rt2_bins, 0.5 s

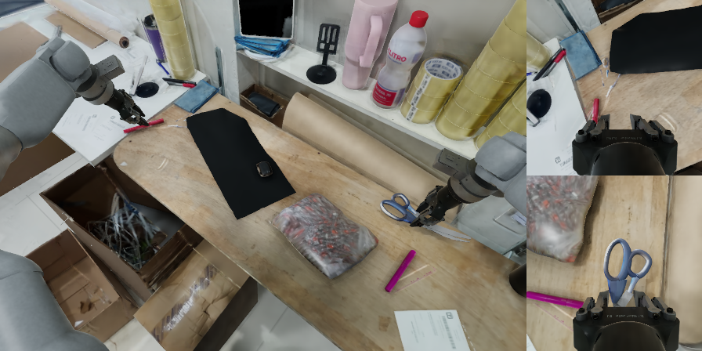R 569 -262 63, 5 18 -98, 97 -26 1, 41. L 648 556 115, 40 -12 -91, -70 -68 -22, 35. Camera 98 15 805, 54 16 -82, 28 -96 0

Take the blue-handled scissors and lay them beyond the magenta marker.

0 128 127 111 129 128 128 255 152 171 84 178 133 129 171
